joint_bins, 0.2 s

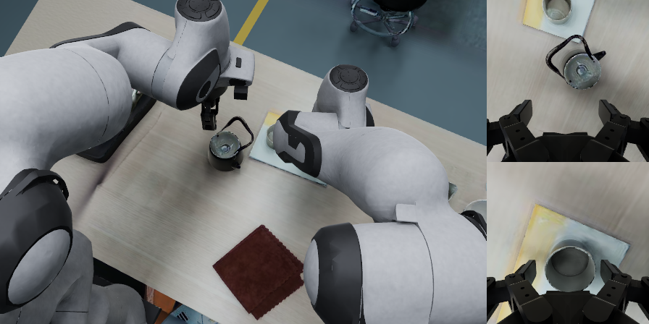R joints 23 33 0 -113 0 147 42, 565 -15 43, 0 0 -100, -90 -43 0, 78. L joints -64 -1 62 -138 1 138 22, 488 232 186, 0 0 -100, -94 -35 0, 80. Camera 105 -21 1024, 33 15 -93, 42 -91 0

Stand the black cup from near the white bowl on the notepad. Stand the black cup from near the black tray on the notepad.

126 112 129 126 128 113 127 239 128 128 128 128 128 128 128 241
